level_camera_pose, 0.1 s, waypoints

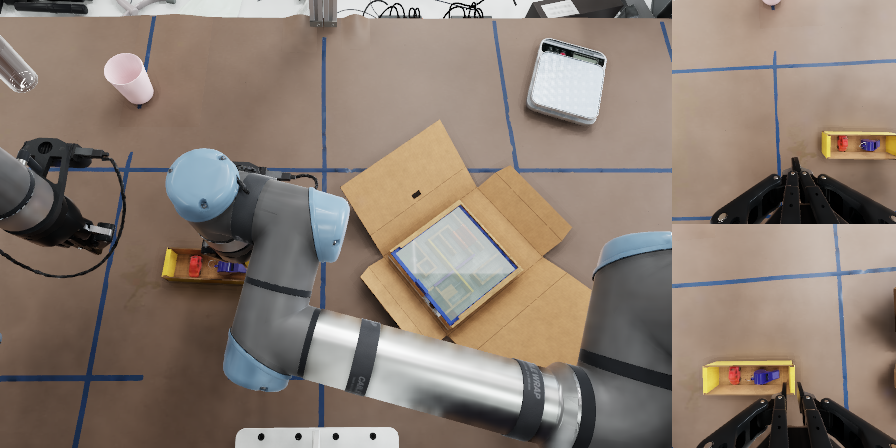R -135 721 198, 0 100 -1, 100 0 -5, 19. L -383 677 210, 0 100 0, 100 0 -5, 0. Camera 792, 1 94 35, 100 -1 0
R466680300500600499600500495019 L404669302500600500600500495000

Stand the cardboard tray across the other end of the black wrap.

R466680300500600499600500495018
